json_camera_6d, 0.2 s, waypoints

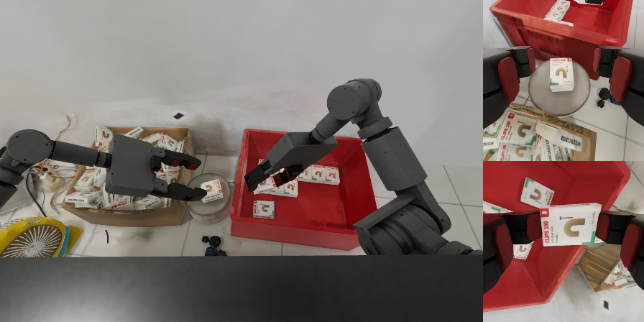R 83 83 832, -40 50 77, -87 7 -49, 58. L -155 63 817, 73 22 65, 21 83 -52, 106. Base. Camera 968, -1 -57 -82
{"right": {"position": [0.083, 0.083, 0.832], "rotation": [0.299, 0.863, -0.407, -0.867, 0.067, -0.494], "gripper": 0.058}, "left": {"position": [-0.155, 0.063, 0.817], "rotation": [0.656, -0.511, -0.556, 0.207, 0.830, -0.518], "gripper": 0.106}, "base": [0.000, 0.000, 0.000]}

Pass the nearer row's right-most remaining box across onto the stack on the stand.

{"right": {"position": [0.073, 0.078, 0.812], "rotation": [0.161, 0.867, -0.472, -0.885, -0.085, -0.458], "gripper": 0.047}, "left": {"position": [-0.155, 0.063, 0.817], "rotation": [0.655, -0.510, -0.557, 0.207, 0.830, -0.518], "gripper": 0.106}, "base": [0.000, 0.000, 0.000]}
